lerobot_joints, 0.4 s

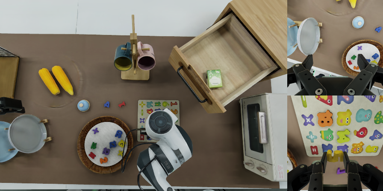R joints 23 9 12 -121 5 119 34, 410 -69 72, -18 -1 -98, -1 -100 2, 36. L joints 1 -5 -2 -94 1 82 -19, 489 418 355, -10 1 -100, 35 -94 -4, 87. Camera 481 -15 859, 15 0 -99, 1 -100 0
{"right_j1.pos": 22.7, "right_j2.pos": 9.0, "right_j3.pos": 11.9, "right_j4.pos": -120.6, "right_j5.pos": 5.3, "right_j6.pos": 119.3, "right_j7.pos": 33.6, "right_grip.pos": 42, "left_j1.pos": 1.0, "left_j2.pos": -5.4, "left_j3.pos": -1.9, "left_j4.pos": -94.1, "left_j5.pos": 1.4, "left_j6.pos": 82.2, "left_j7.pos": -18.6, "left_grip.pos": 99}

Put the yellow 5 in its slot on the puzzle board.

{"right_j1.pos": 18.6, "right_j2.pos": -3.2, "right_j3.pos": 7.9, "right_j4.pos": -137.4, "right_j5.pos": 7.6, "right_j6.pos": 124.5, "right_j7.pos": 25.9, "right_grip.pos": 0, "left_j1.pos": 1.0, "left_j2.pos": -5.4, "left_j3.pos": -1.9, "left_j4.pos": -94.1, "left_j5.pos": 1.4, "left_j6.pos": 82.2, "left_j7.pos": -18.6, "left_grip.pos": 100}
